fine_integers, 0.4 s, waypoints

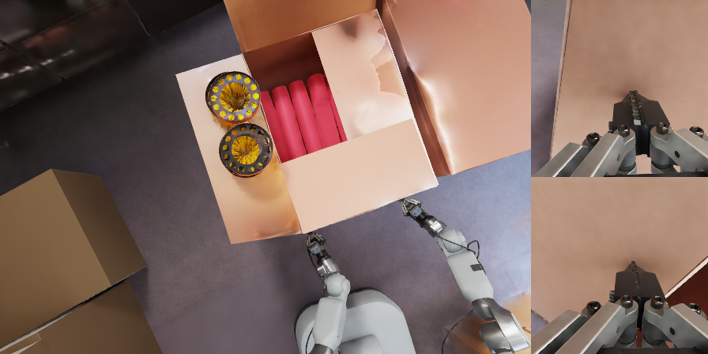R 610 -325 430, 80 33 -51, 52 -80 29, 0. L 572 109 426, 88 14 -45, 33 -86 38, 0. Camera 723 268 1794, 8 -2 -100, -24 -97 0
60993,-32459,43014,-25257,-9737,-15476,0,57201,10864,42600,24358,7539,15620,0

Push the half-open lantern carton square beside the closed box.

60886,-32710,42984,-25274,-9725,-15485,0,56818,10681,42370,24334,7514,15619,0
